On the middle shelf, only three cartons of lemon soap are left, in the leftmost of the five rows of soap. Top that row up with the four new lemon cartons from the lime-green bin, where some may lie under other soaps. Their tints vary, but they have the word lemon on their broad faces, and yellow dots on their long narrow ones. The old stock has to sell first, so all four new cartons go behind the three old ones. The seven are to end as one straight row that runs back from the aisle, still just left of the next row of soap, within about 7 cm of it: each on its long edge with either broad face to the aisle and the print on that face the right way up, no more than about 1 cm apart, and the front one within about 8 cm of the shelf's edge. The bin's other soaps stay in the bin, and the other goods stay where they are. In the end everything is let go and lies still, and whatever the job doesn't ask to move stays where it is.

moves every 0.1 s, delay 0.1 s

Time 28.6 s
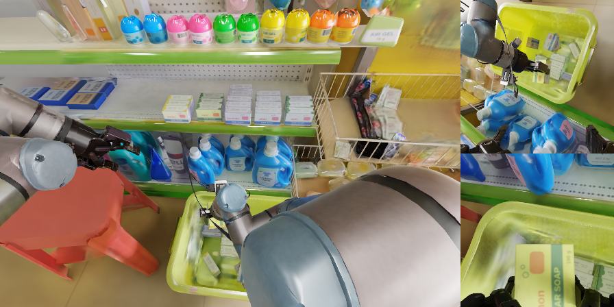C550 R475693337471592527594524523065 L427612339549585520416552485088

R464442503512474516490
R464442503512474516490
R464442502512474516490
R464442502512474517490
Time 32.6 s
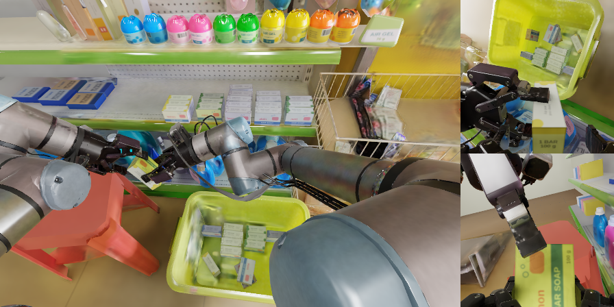C550 R432626340409539488498526597065 L430618340548584526416553485088

hold
L500499500500501500460
L500499500500501500460
L500499500500501500460
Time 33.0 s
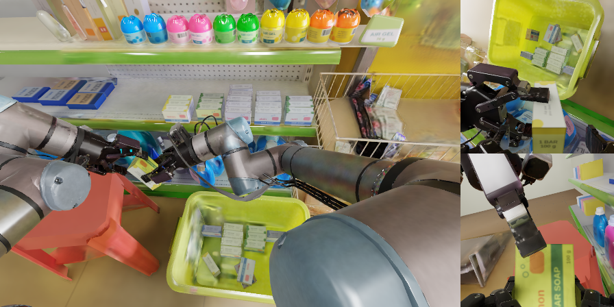C550 R432626340409539488498526597065 L430618340548584526416553486088

hold
L500500500500500500460
L500500500500500500460
L500500500500499500460
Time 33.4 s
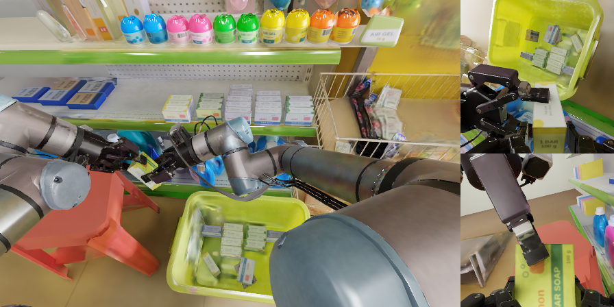C550 R432626340409539488498526597065 L430618340548584525416553486048

L500500500500499500460
L500500500500499500462
L500500500500500500466
L500500500500500500466
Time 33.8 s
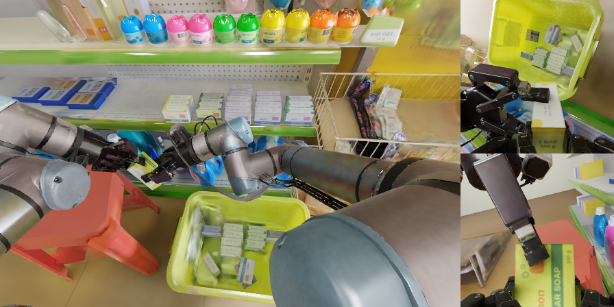C550 R432626340409539488498526597065 L430618340548584525416553485034

R500499500500500500522 L500500500500500500466
R501499500500500500522
R501499500500500500522
R500499500500500500522
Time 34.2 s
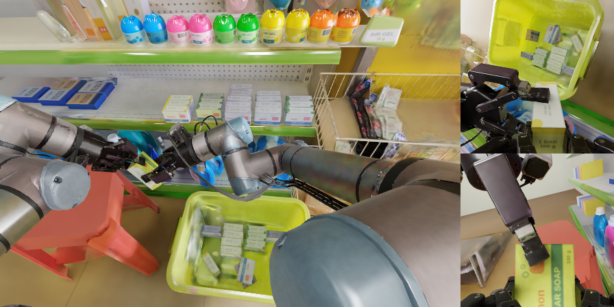C550 R432625340409539488498526597065 L430618340548584525416553485034

R500500500500500500522
R500501500499500500508
hold
hold
